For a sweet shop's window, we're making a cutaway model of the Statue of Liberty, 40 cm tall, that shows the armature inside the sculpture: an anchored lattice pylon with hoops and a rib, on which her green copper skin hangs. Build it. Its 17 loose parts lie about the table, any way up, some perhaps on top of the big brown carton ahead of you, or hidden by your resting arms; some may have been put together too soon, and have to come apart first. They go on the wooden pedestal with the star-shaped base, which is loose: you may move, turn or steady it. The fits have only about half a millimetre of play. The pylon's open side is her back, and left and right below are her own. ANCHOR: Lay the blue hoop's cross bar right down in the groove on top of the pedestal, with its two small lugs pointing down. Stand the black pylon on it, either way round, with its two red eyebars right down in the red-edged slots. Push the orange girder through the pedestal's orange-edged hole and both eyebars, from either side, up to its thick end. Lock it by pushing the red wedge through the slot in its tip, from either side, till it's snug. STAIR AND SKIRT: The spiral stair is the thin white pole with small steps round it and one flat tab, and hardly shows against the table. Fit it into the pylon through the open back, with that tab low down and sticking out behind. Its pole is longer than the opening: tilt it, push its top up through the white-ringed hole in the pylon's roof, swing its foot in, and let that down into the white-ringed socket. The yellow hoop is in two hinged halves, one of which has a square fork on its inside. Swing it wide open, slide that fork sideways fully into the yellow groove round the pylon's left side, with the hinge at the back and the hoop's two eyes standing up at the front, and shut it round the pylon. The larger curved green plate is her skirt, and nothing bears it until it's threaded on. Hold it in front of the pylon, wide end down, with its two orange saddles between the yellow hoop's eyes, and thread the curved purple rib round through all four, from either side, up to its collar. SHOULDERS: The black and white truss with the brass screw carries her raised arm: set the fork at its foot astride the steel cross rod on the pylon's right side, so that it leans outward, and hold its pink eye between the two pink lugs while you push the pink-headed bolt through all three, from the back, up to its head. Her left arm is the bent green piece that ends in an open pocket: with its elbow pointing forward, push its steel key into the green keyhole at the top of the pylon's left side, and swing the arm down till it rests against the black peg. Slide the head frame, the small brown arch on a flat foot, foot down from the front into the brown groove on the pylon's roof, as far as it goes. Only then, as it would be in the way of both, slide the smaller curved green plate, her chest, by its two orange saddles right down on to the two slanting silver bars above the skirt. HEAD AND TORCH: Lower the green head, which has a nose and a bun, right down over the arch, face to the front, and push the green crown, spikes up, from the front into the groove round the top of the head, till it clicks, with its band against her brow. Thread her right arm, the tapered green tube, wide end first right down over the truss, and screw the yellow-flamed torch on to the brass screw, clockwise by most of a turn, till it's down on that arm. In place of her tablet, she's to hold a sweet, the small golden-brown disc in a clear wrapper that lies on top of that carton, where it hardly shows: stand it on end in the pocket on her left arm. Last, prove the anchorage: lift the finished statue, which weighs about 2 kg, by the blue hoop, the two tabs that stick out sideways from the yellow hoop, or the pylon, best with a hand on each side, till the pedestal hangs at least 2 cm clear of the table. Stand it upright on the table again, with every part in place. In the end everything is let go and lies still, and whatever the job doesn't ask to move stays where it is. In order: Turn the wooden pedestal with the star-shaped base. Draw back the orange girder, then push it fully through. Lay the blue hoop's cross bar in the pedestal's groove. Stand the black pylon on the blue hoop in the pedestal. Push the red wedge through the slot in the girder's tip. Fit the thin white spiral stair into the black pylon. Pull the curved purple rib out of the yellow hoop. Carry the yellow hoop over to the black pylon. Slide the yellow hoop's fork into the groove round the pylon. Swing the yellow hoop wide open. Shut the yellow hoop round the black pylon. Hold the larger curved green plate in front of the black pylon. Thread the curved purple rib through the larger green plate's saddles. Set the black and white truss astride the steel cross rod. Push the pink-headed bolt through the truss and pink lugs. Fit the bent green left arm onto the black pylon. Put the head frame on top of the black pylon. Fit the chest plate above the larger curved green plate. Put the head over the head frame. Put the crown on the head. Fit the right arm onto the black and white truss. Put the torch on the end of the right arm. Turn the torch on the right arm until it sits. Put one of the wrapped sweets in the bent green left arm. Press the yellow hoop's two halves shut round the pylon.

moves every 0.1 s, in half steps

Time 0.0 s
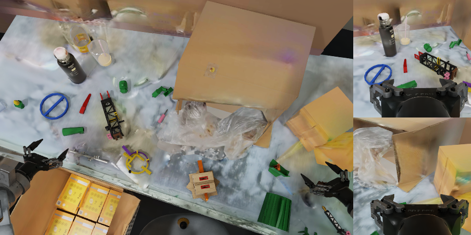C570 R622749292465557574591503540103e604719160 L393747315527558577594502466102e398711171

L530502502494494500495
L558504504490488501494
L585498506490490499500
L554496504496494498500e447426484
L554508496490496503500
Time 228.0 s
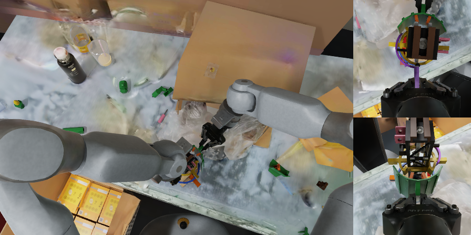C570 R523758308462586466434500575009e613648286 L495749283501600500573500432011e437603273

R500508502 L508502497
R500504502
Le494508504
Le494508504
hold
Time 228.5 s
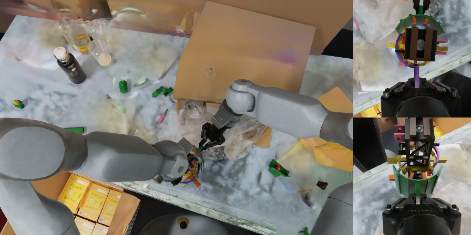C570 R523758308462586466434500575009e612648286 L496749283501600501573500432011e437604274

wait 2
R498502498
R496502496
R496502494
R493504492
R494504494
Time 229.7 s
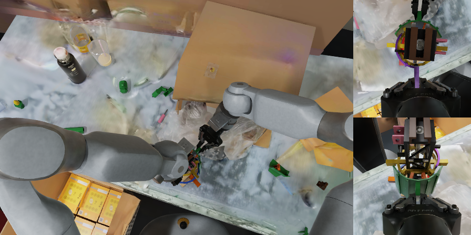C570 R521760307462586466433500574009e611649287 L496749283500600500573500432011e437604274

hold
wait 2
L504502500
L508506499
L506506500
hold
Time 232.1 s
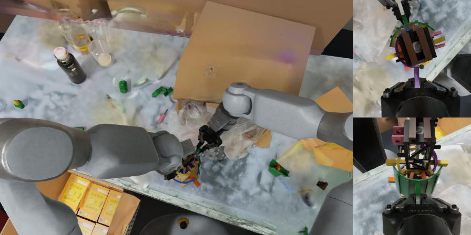C570 R521760306462586466433500574009e611649287 L493750289500600501538500407011e441601273

L493498513500518500491
L493498513500518500491e523484490
L495500510500516500491e535478487
L493498513500518502491
L493498513500518502491
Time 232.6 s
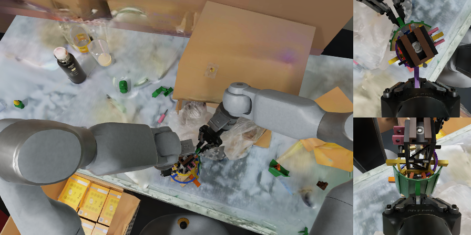C570 R521760306462586466433500574009e611649287 L492749291500600501521501402011e445599272

L495500512500516500491
L499500512500518500491e518492495
L499500510498518500491e522490494
L497498512500518500491
L497498512500516500491
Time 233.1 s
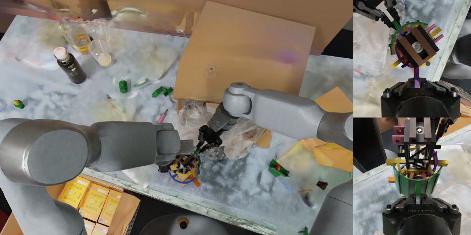C570 R521760306462586466433500574009e611649287 L491750294500600500505500400011e447598271

L497498512500516500491
L499498512500518500491
L501498512500518500491
L501498512500518500491
L501498512500518500491e488510507
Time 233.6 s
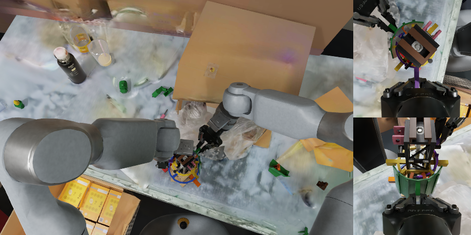C570 R521760306462586466433500574009e611649287 L491749297500600501488501401011e448598272

L501498512500518500491e485512509
L505500512498518500491
L505500510498518500491
L503500512500518500491e489512509
L503500512500518500491e481514509
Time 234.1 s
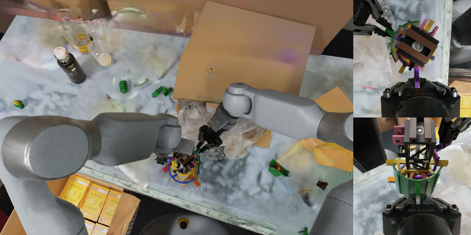C570 R521760306462586466433500574009e611649287 L492749300499600500471500404011e446601273

L505498510500516500491
L505498510500518500491
L505500512500518500491e485514509
L505500512500518500491e477520512
L505500510500518500491
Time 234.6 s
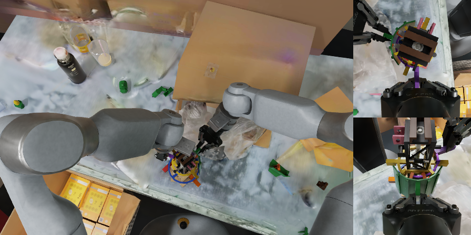C570 R521760306462586466433500574009e611649287 L493749303499600501455500411011e443603275

L504498506500510500491
Le492506503
Le490506503
hold
hold
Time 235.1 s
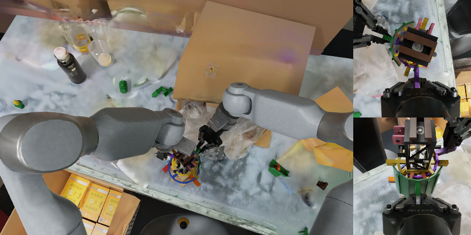C570 R521760306462586466433500574009e611649287 L493749304499600501453500412011e442605276

hold
L500500502498504500491
L502500504498508500491
L504500506500510500491e482514507
L504500506500512500491e477518510
L504500504500510498491
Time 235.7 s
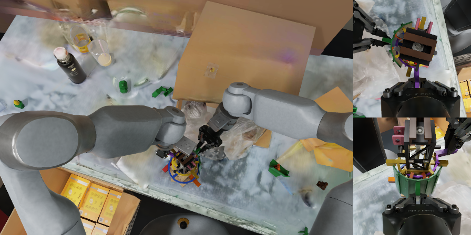C570 R521760306462586466433500574009e611649287 L494749305499600500446500416011e440607277

L504500506500512500491
L504500506498512500491
L506500506500512500491e483518509
L505500508500512500491e475524512
L506500504498512498491
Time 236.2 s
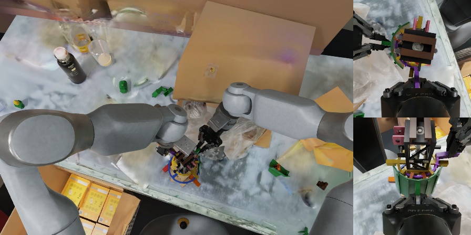C570 R521760306462586466433500574009e611649287 L495749307499600500436500423011e438610279

L506500506500512500491
L506500506500512500491
L506500506500512500491e487518509
L504500506500512500491e481522509
L506500504500510500491
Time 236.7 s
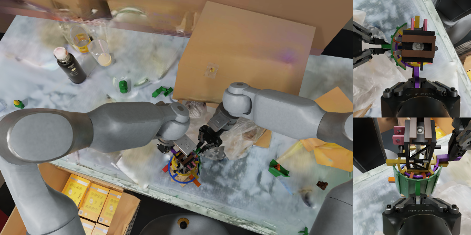C570 R521760306462586466433500574009e611649287 L496749308499600500429500430011e436613280

L506500504500512500491
L508500503500512500491
L506500504500512500491e489518509
L506500506500514500491e485522509
L508500503498512500491
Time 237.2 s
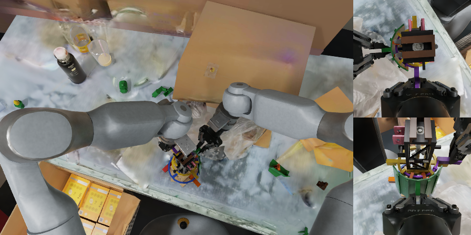C570 R521760306462586466433500574009e611649287 L498749309499600501421500439011e435615282

L508500503498512500491
L508500503500512500491
L506500504500512500491e492514507
L506500504500512500491e488518507
L508500503500512500491
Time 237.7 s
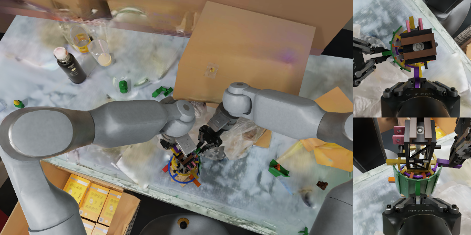C570 R521760306462586466433500574009e611649287 L499749310499600500415499448011e435618283

L508500503500512500491
L508500503500512500491
L506500504500512500491e492516507
L504500502500508500491e490516505
L504500500
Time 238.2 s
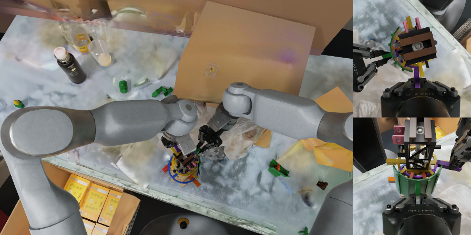C570 R521760306462586466433500574009e611649287 L500749311499600500411499455011e434620284

hold
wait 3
R500500500502500500514
R500500500502500500508
R500498500500500500506
hold
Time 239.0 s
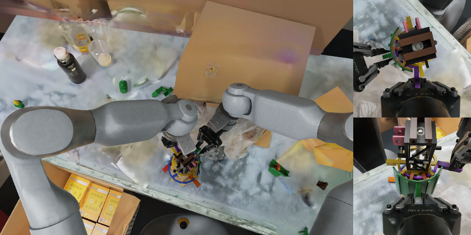C570 R521760306462586466433499574016e611649287 L500749311499600500410499455011e434620284

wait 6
L500500500500500500514
L500500500500500500510
L500500500500500500507
L494502498
L494502498
L494502498
L494502498
L494502500
L496500500
hold
hold
hold
hold
L498470502500496500500
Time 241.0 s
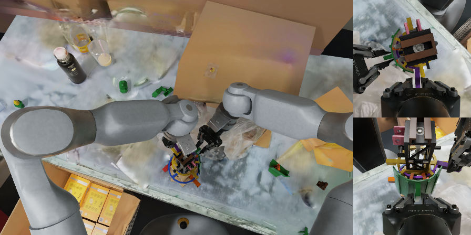C570 R521760306462586466433499574016e611648287 L501748311499600500411499455019e434619284

L498440502500494498500
L503434508502494496500
R511474509 L498464506502488494500
R523448518 L494490506499480492500
R526434528 L491498509499478492500
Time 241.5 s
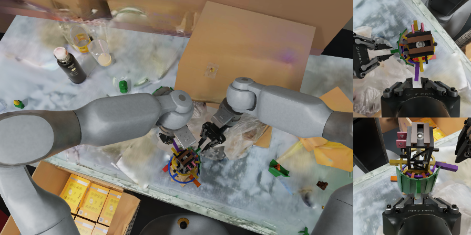C570 R524753308462586466433500574016e614645285 L500738313503600501417503445019e428615279

R515458519 L493500509500486496500
R528468506508496495500 L492504507500484496506
R549466490512490493500 L493506511499476492506
R555460488514490493500 L489506511499476492505
R559470478515488491517 L489508509499476492500
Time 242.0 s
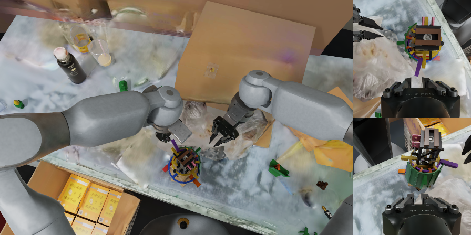C570 R535743309468590472429497570019e620638278 L498739316509600502429508430025e423618278

R562478470519486487517 L491508509499476492500
R560482466517486489512 L489510509499476492500
R558484464517484491500 L491510511499476492500
R562488464517484489500 L491512509497476492500
R562488464515484489500 L491512509498476494500
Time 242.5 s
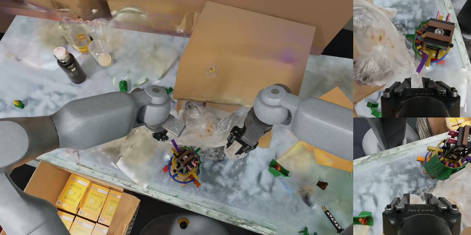C570 R551739302481597484420494559032e631632265 L496741318515599504447511416025e416621277

R562490464513482491500 L489512513500476494500
R564494463513480491500 L491512513501476492500
R564496463511480491500 L491514511499476492500
R536498473506488496500 L496510502500486494500e500492496
R536502475506486496500 L496508506500486494500e502488496
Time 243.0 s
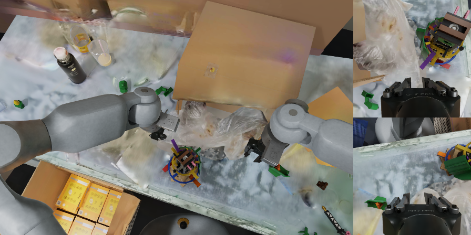C570 R565738295490599492411494546032e640633251 L494743321520598507465514407025e412624275

R556506472508480493500 L491510511500482496500
R564506463506478494500 L487516513500476494500
R538504475504486496500e517504461 L492512507500484496500
R536508477502486496500e513502463 L494510504500486494500e502488496
R556512472502480494500 L497512508501482492500e504486496
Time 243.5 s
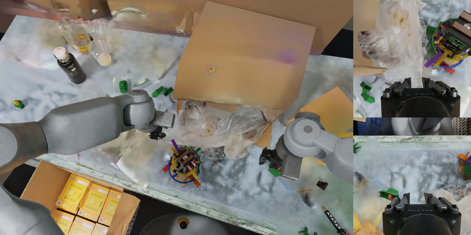C570 R579739289496600495405498530032e647637239 L492746324524596511482515403025e410624274

R564514465502478494500 L485516513502478496500
R536510477500486498500 L492512505500486496500
R534512477498486498500 L494514504498486494500
R554516472498480494500e515528451 L495516508500480494500e506490500
R560520466496478496500e516540439 L491518513500476494500e510484499
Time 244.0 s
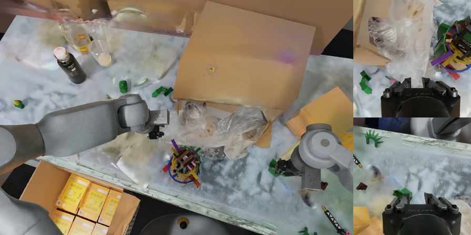C570 R593743282502600494401502513033e652644226 L490749326527595515501515401025e409624274

R538512477498486498500 L490510507500486498500
R539516481496488498500 L490512507500486496500
R556520472492482497500e466354504 L491518511502480494500e502496498
R533516482494490498500 L492514505500486496500e516482501
R570512469491486491500e419270544 L492512503500488496500
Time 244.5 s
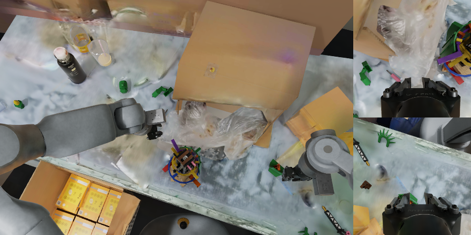C570 R600747278502600491400502500033e649634224 L488752328528594519515515402025e411623274

R563508477493490490500e430342535 L494508506502488496500
R562516470489488491500e433390545 L492516505500486496500e508496503
R564526469487484493500 L492520507500480494500e512494505
R570532463483482493500 L487522511500478494500
R544522475490488497500e459462545 L492516505500486496500
